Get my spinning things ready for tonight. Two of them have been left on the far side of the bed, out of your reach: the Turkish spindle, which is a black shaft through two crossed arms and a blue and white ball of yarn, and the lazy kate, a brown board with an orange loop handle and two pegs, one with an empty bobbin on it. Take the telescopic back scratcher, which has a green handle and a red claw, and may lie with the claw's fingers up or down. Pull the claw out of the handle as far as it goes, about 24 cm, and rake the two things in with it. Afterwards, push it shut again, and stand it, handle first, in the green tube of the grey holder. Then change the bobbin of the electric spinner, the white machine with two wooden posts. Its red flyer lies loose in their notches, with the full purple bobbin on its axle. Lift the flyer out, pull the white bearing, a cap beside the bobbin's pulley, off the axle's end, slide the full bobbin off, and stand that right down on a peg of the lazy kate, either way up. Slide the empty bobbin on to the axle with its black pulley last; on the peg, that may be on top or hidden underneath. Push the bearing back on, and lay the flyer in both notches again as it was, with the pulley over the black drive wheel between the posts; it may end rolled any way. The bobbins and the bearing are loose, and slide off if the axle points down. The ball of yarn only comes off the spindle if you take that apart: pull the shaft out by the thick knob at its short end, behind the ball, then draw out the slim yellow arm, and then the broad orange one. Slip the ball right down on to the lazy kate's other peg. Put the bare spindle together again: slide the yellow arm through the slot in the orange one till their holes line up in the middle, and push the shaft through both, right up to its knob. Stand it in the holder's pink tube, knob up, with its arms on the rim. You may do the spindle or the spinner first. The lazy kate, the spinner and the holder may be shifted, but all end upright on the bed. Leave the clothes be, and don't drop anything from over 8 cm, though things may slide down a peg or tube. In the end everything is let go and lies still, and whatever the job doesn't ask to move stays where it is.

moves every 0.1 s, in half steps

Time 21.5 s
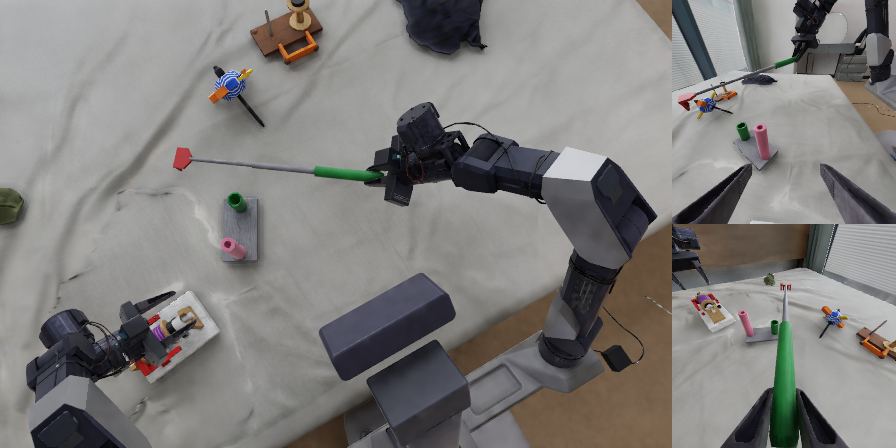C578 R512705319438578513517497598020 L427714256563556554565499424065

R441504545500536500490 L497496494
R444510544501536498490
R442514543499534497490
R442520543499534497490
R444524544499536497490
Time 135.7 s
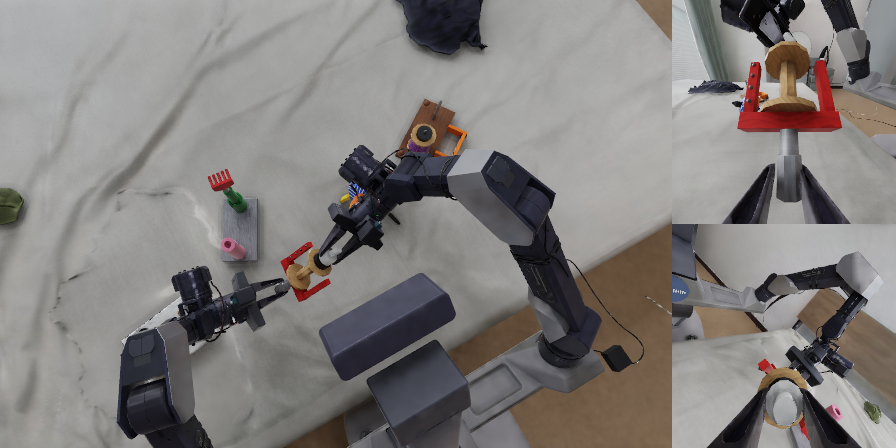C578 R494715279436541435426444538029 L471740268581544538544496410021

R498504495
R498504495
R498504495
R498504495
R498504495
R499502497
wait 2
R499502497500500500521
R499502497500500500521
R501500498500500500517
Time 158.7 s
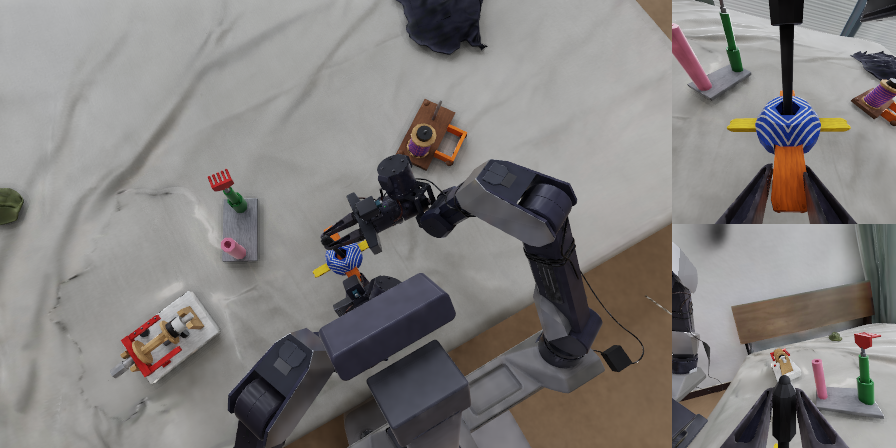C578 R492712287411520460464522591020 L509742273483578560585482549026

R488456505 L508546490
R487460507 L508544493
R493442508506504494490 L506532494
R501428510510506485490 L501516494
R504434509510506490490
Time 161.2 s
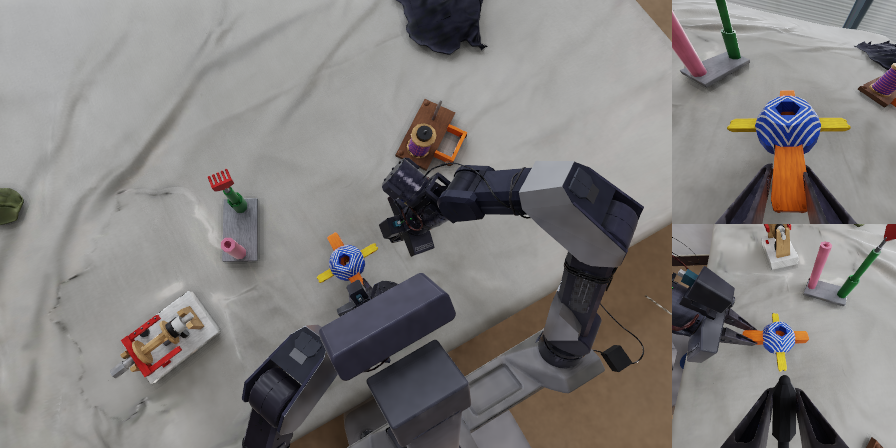C578 R527725293469595492465497593020 L511749272482579559586483549026

R524540502505496487490
R520534502504496489490
R516528504503498490490
R514524503503498490490
R514522503503498490490
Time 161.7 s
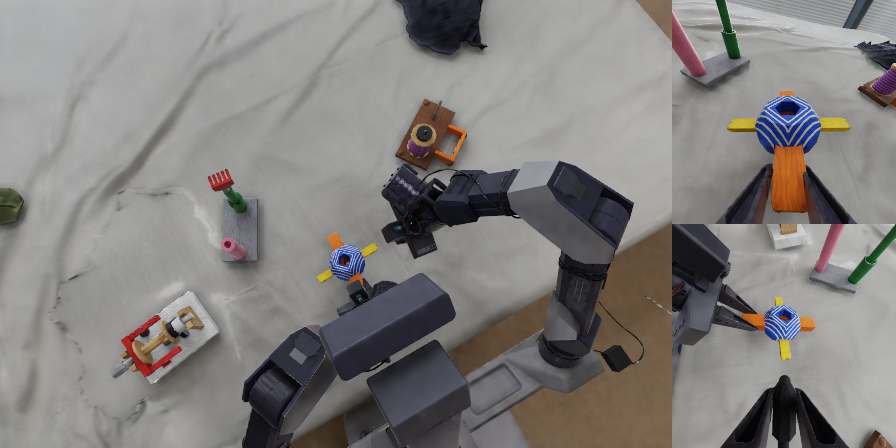C578 R530730293475597494462496592020 L511749272482579559586483549026

R512522502502498492490
R512522502502498492490
R512520502502498492490
R508516502
R505512503
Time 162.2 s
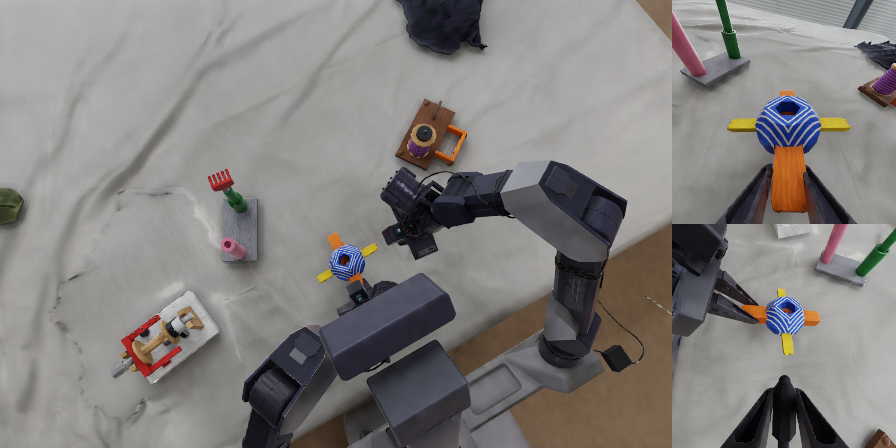C578 R531733293478597494460497592020 L511749272482579559586483549026

R505508503
R505508503
R505508503
R503506502
R502502501
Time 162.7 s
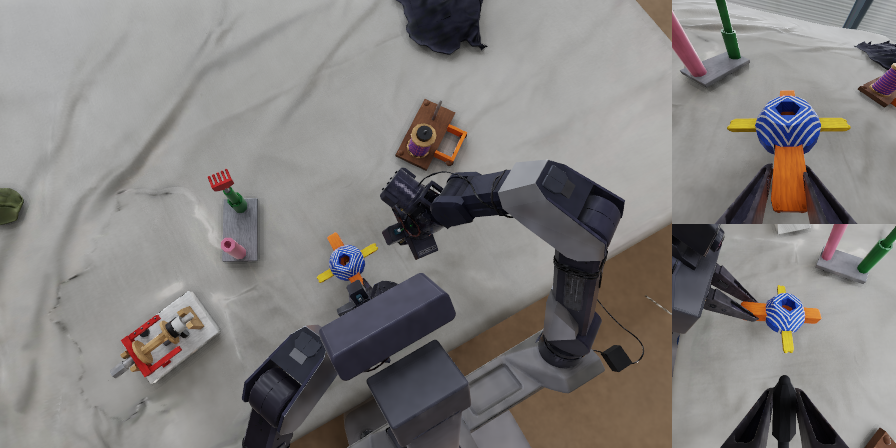C578 R532734294479598495460497592020 L511749272482579559586483549026

hold
R510528503503498495490
R519558503504496489490
R528578499502494483490
R521556496500494488490
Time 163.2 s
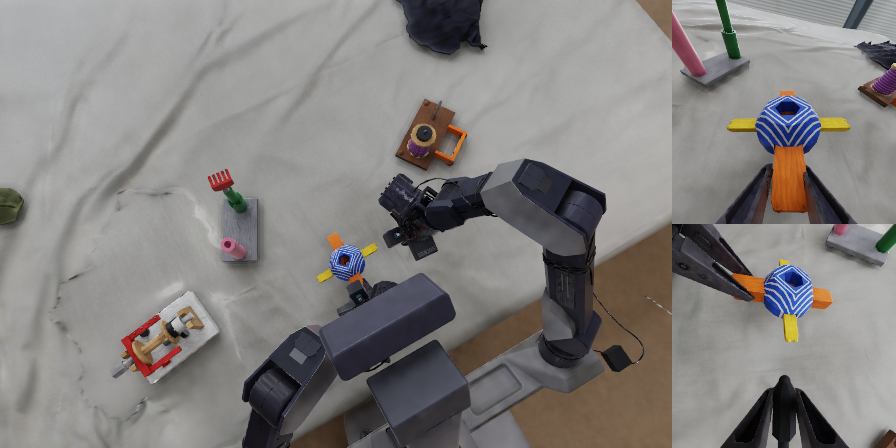C578 R535744294486599497457497590020 L511749272482579559586483549026

R523552495501496489490
R527560497503494490490
R531564494501494489490
R525548491499498490490
R517540494499498493490
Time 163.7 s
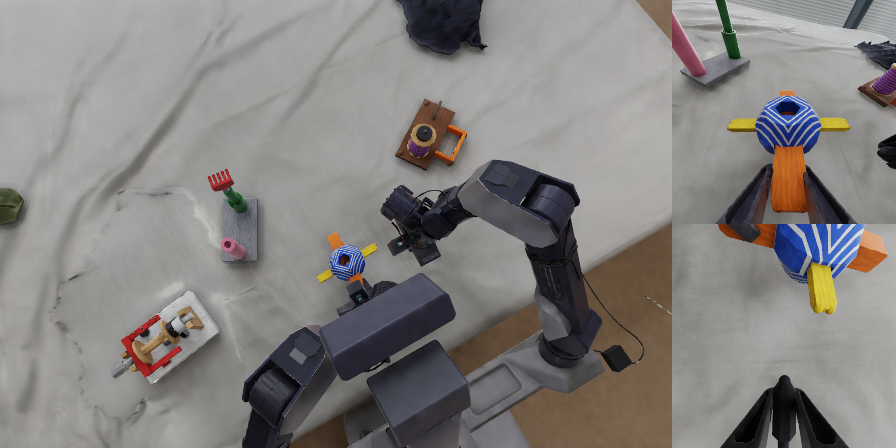C578 R540756294493600498453498588020 L511749272482579559586483549026

R511536497
R510534499500498496490
R512528495
R506524497
R504520497
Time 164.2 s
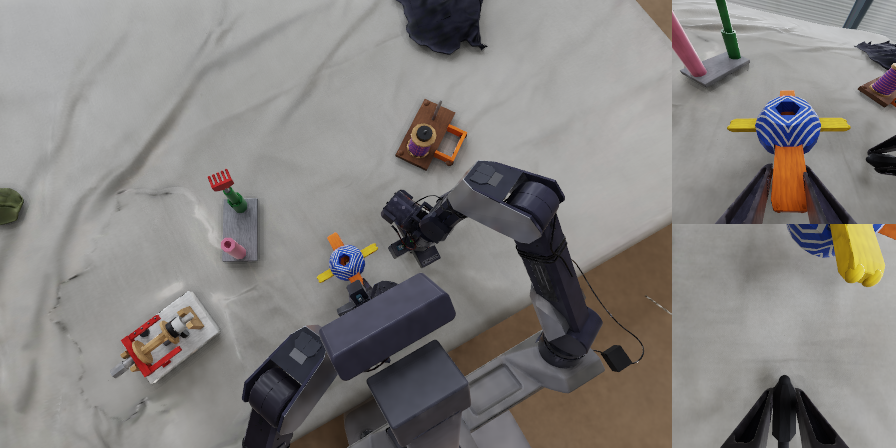C578 R542762294495600499452499588020 L511749272482579559586483549026

R503518499
R504516497
R503516499
R501516498
R501512498
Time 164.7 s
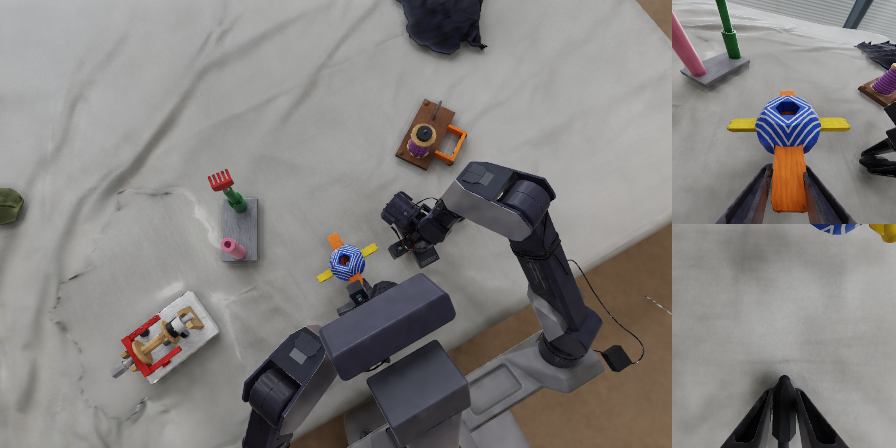C578 R542766294496600499452499588020 L511749272482579559586483549026

R501506498498500499521
R501502498500500500521
R500502500500500500516
hold
hold
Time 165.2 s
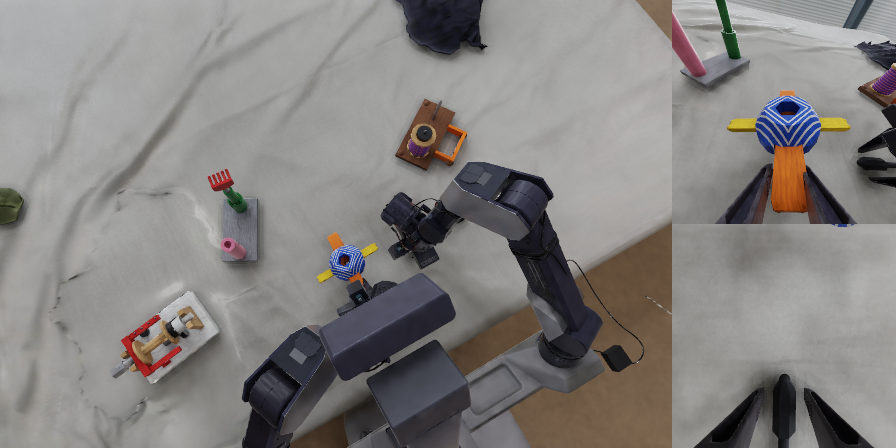C578 R543767293496600499452499588039 L511749272482579559586483549026

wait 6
R493470496498500503500 L490500490501502507490
R485440494496502507500 L481498480501504514490
R479434497500502509500 L482500479499504513490
R456440494497504519500 L483498477501506514490
R443450480489504524500 L479496472501508519490
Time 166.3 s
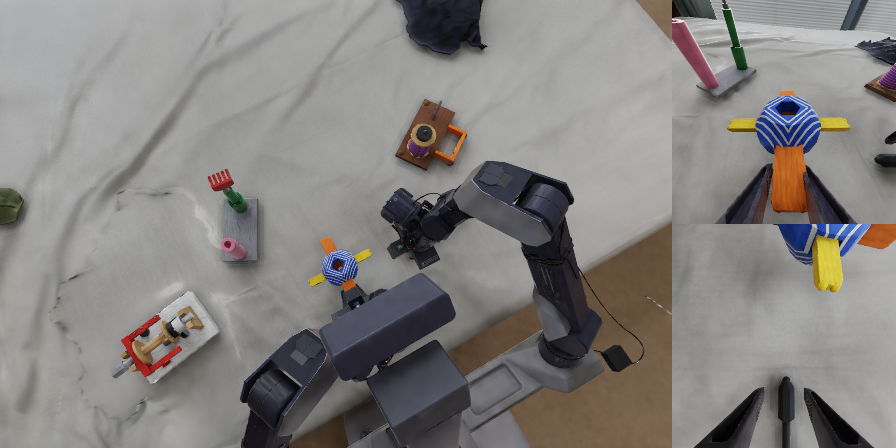C578 R539757291489599493454501589039 L506749268475575561589493545026

R439454478489504524500 L476496469501506519490
R437458474490504526500 L478496470501506519490
R431460471489506528500 L478496470501508519490
R438466475489504524500 L482498471500508516490
R442468477490504522500 L487500479499504513490
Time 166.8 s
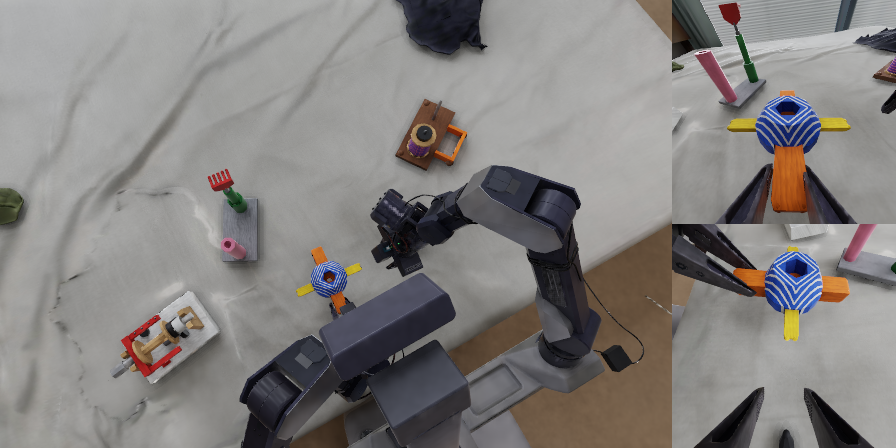C578 R524749284470594483458503591039 L499748261466570563591508540026

R447472480490504522500 L490498485501504510490
R453474481492502518500 L493500487501504507490
R463478484494504515500 L496502486499502506490
R473484487496502511500 L499502490
R478486490497500510500 L503500495
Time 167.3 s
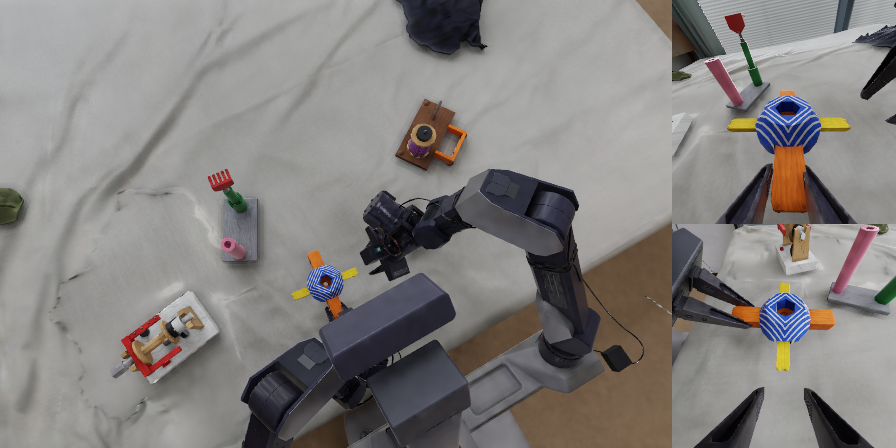C578 R515745281458588479460503591039 L498748259463568563591513539026

R480486491495502509500 L502502497
R483488490496502507500
R483490493498500508500
R483490493496500507500
R484490491497502505500
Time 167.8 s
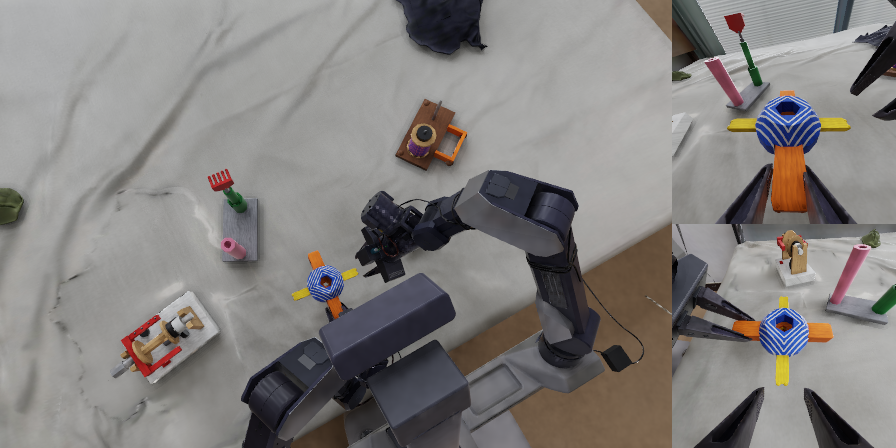C578 R512743279453585477461504592039 L498748259463568563591513539026

R484490491497502505500
R490492494
R495494497
R497494498
R497496498
R497496498
R497496498
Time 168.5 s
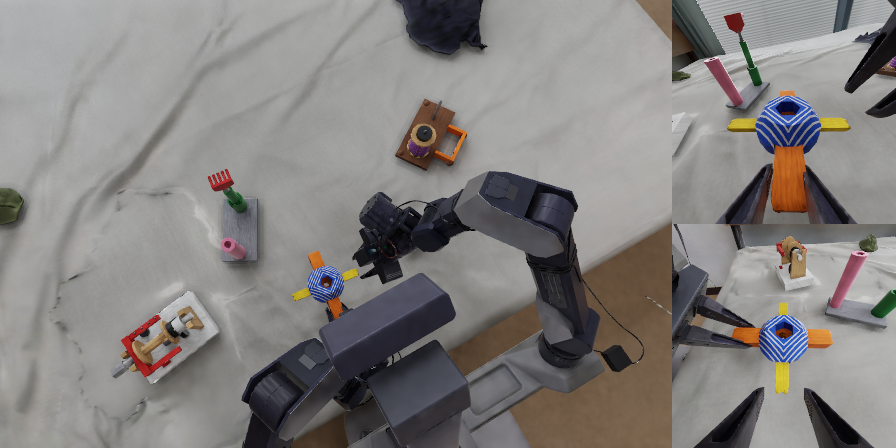C578 R511742278452584476461504592039 L498748259463568563591513539026

hold
hold
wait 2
R491514495
R485528490499498502500
R491526491
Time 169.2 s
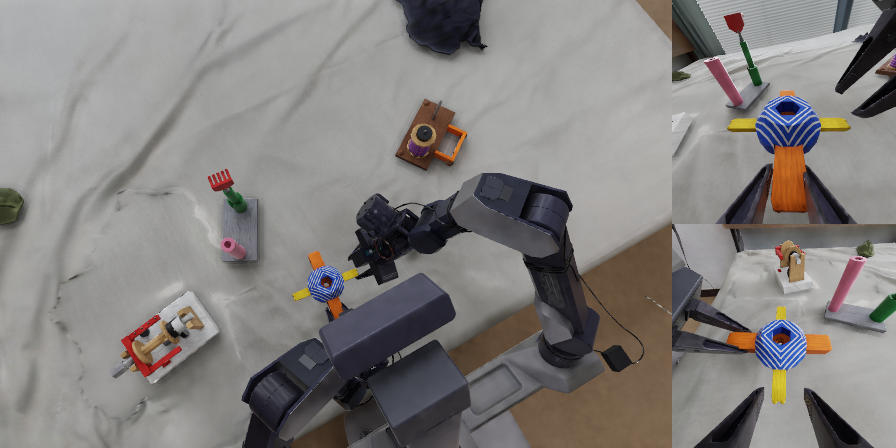C578 R508743278450583476461503592039 L498748259463568563591513539026

R495530488
R491526491498500499500
R491526491
R498520492
R497516494498498499500
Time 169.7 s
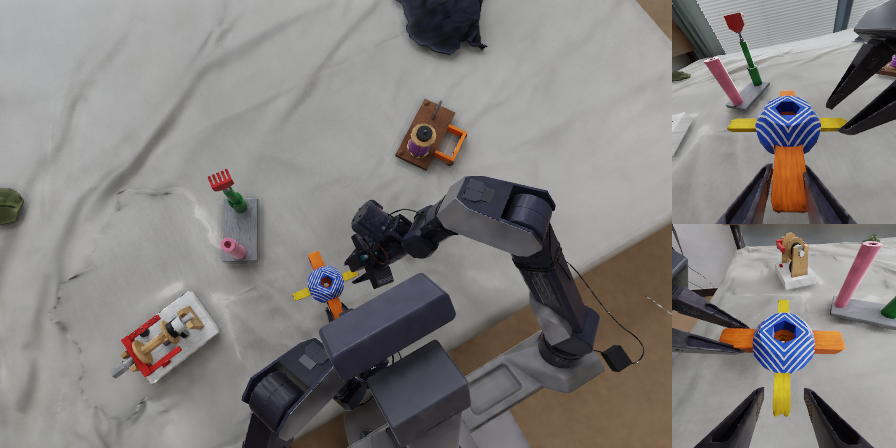C578 R506748276450583475461504592039 L498748259463568563591513539026

R494514494
R494518494
R495518493498498499500
R497518494
R497512496498500499461
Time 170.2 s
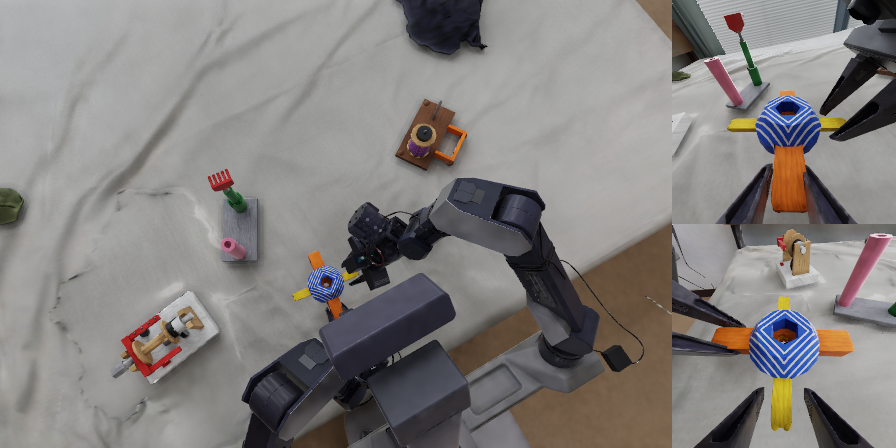C578 R505751275450583474460505592032 L498748259463568563591513539026

R499508497498500499461
R501504498500500500476
R500502500500500500484
R500502500500500500484
R503502499500500500484
hold
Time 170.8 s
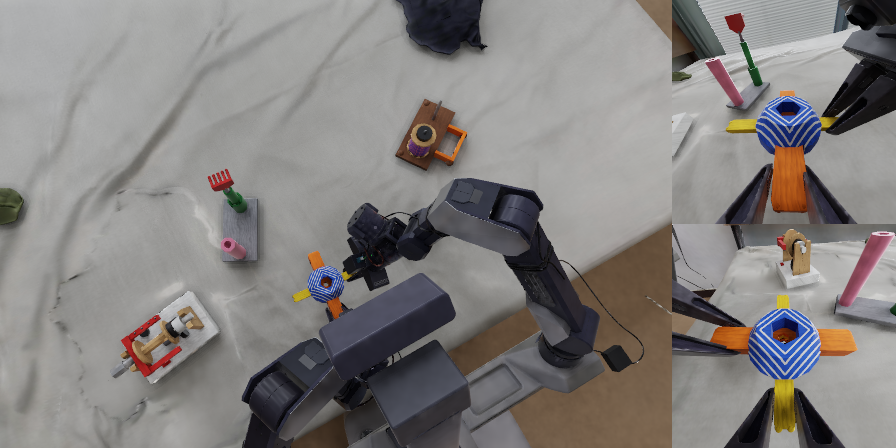C578 R505751275450582474460505592017 L498748259463568563591513539026

hold
hold
hold
R527506513 L493498496
R555510524 L485498494
R554510526 L484496496
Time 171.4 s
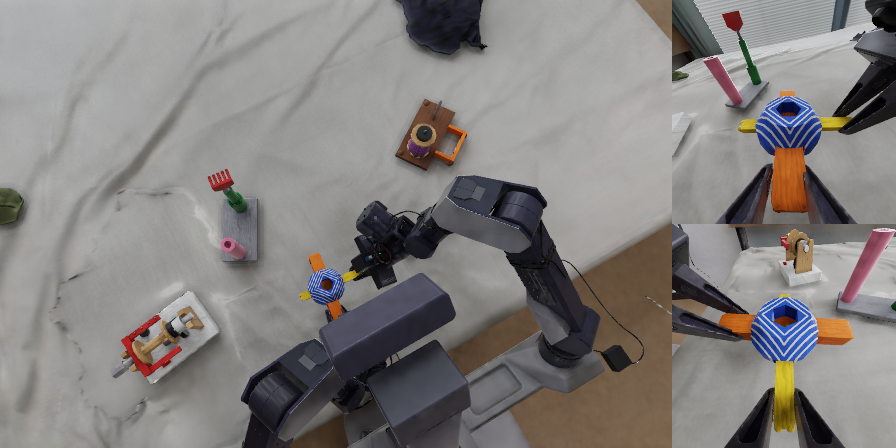C578 R510753276449582472459505591017 L497748258465569564592513537026

R557508529 L480494498
R564508533 L479494497
R564508533 L480496496
R560506531 L480494496
R559506530 L481494497
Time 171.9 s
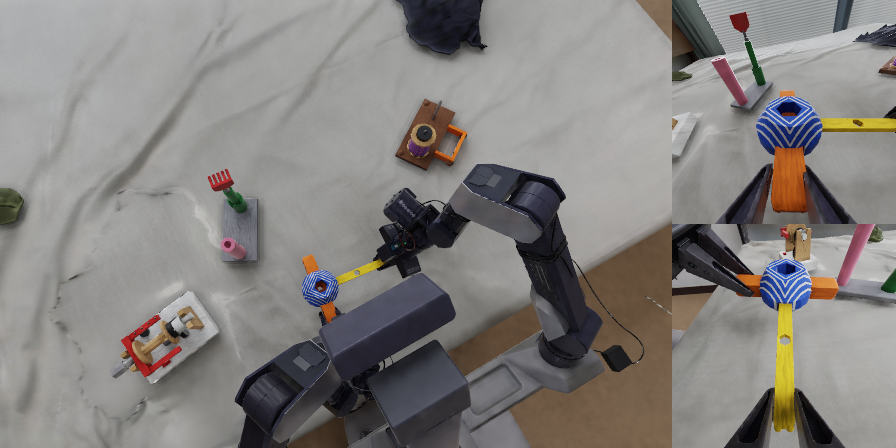C578 R524755282450582472459505591017 L494747256464568564592513538026

R565510506504502493490 L487496499
R567512482508502490490 L493498501
R551508474506500494490 L495498502
R500512496509500491490 L495500502
R462516515514500487490 L495500502
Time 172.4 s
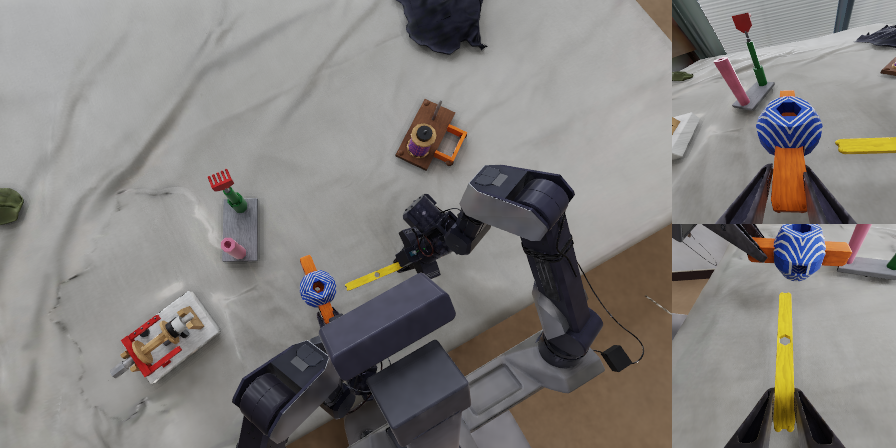C578 R532759282456587480461502592017 L493747256464568564592513538026

R456510510508498493490 L496500500
R468516500
R472520505502500497490
R472520505
R478514502
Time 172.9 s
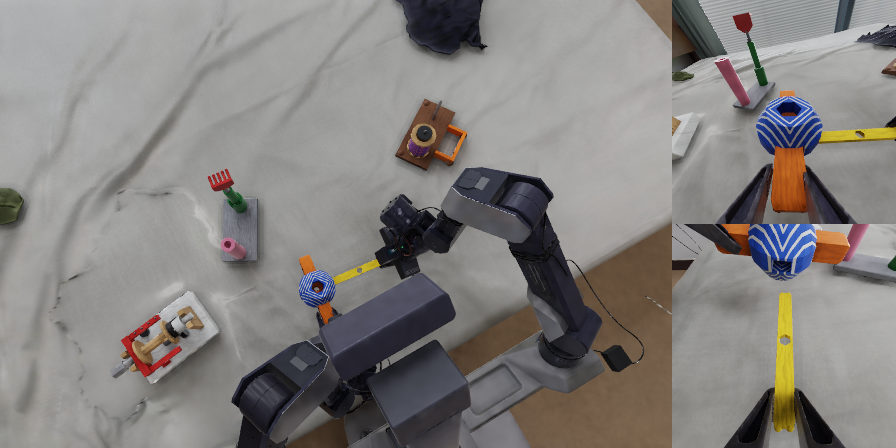C578 R524762284458589483461499592017 L493747256464568564591513538026

R491516500
R497516501501500498490
R499518497
R498516499
R498516499
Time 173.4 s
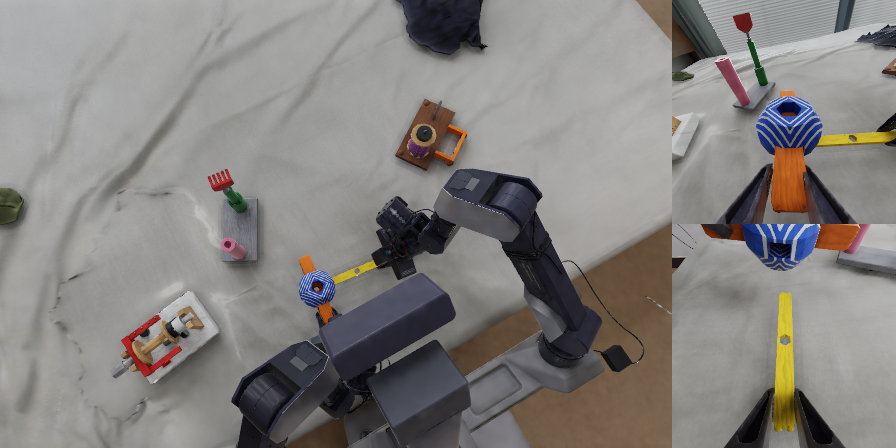C578 R523765284459589483460500592017 L493747256464568564591513538026

R497516501
R499510502
R500506500501500498524
R500502500501500498524
R500500500501500498518
